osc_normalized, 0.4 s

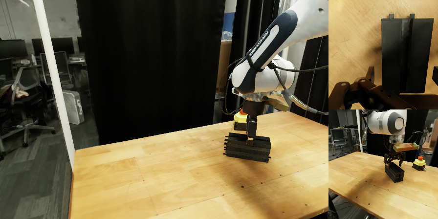R 517 -171 71, 0 0 -100, -60 80 0, 84. Camera 88 495 480, 79 -51 -35, -55 -83 -3

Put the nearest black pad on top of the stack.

[0.002, 0.002, 0.360, 0.000, 0.000, 0.000, -1.00]
